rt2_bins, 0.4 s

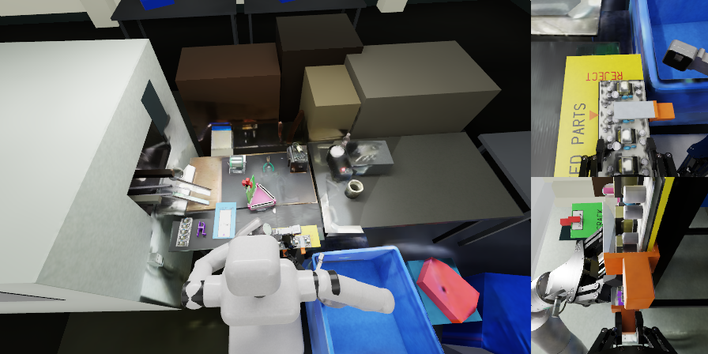R 209 -146 11, 78 63 0, 0 -1 -100, 16. L 276 -186 30, 0 -67 -74, -100 0 0, 52. Camera -110 -30 1330, 53 -2 -85, -6 -100 -2

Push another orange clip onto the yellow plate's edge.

0 133 128 128 128 128 128 255 128 128 128 128 128 128 214
